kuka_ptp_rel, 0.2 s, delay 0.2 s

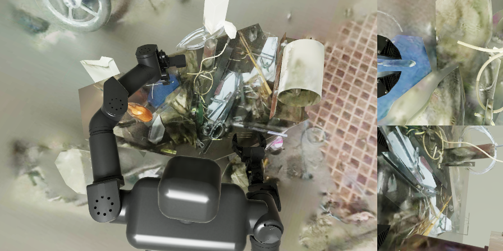R joints 45 -10 -6 -147 -10 25 4, 363 -235 103, 95 13 -30, 13 -99 0, 94. L joints -96 17 -118 -53 44 33 -56, 613 152 48, 6 -15 -99, -99 -16 -3, 18. Camera 5 3 1254, 30 2 -95, 8 -100 1

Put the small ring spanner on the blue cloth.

R: GRIP(94.4)
L: PTP_REL {A1 -4.05, A2 2.43, A3 -1.29, A4 -13.14, A5 -1.42, A6 0.46, A7 1.34}
L: GRIP(18.3)
